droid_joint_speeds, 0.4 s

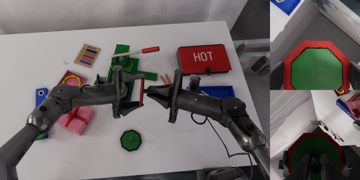R joints 17 66 -40 90 51 21, 254 -69 290, 43 87 -24, -64 11 -76, 12. L joints -30 83 -56 -89 52 -22, 261 -30 289, 16 -95 -27, 64 -11 76, 81. Camera -3 0 860, 42 -3 -91, -7 -100 0

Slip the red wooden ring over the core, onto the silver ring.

[-0.18, -0.05, 0.03, -0.08, 0.16, 0.02, 1.00, 0.23, -0.05, 0.04, 0.09, 0.21, 0.01, 0.33]
